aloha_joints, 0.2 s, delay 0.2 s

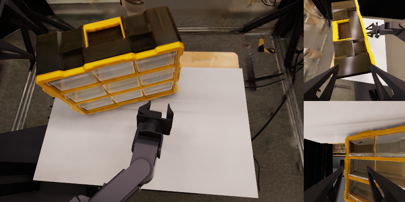R joints -92 3 105 -35 82 -37 -20, 659 113 138, 32 81 -48, -93 36 -1, 59. L joints 146 -56 -104 120 112 57 -75, 380 255 371, 64 -6 -77, -10 -99 0, 80. Camera 640 -81 703, 0 36 -93, 98 -17 -7
[2.546, -0.971, -1.810, 2.091, 1.959, 0.991, -1.304, 0.80, -1.603, 0.045, 1.831, -0.604, 1.438, -0.640, -0.352, 0.59]

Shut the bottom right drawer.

done
